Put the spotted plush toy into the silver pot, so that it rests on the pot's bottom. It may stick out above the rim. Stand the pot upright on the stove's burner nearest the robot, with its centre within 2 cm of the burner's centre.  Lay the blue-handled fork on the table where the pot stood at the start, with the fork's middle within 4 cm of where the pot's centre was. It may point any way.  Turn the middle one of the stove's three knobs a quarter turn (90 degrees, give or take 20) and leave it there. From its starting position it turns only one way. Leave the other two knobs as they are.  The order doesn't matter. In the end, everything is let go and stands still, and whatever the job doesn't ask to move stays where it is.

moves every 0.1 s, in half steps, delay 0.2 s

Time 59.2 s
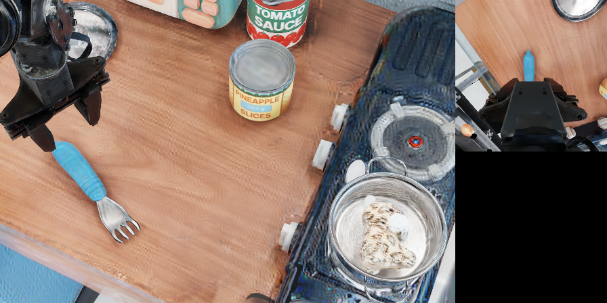C562 R460649340500600500421500439035

done
